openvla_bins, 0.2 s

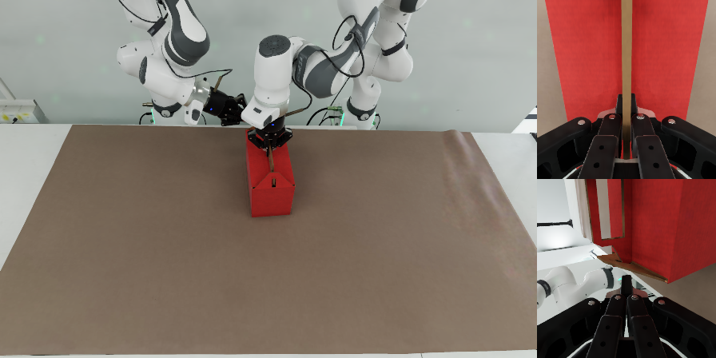R -52 -189 1007, 80 28 53, -59 52 62, 0. L 1 -82 957, -4 60 80, -99 7 -10, 6. Camera 891, 4 -60 -80

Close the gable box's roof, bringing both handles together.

117 128 126 128 128 127 1 128 128 128 128 128 128 0
